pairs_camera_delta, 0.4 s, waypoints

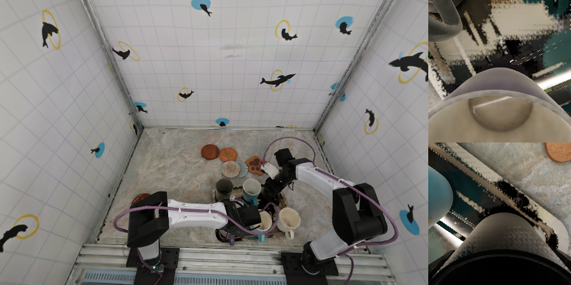R 273 213 874, -18 51 84, 75 -48 46, 80. L 67 345 771, 6 44 90, 94 27 -20, 85. Camera 864, -1 -66 -75

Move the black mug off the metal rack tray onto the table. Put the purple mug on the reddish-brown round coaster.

R: position x=+30 y=-82 z=-43 rotation rx=+0.6 ry=+2.1 rz=-0.2 grip=-41 | L: position x=-49 y=-75 z=-49 rotation rx=-3.6 ry=+1.9 rz=+3.7 grip=-41
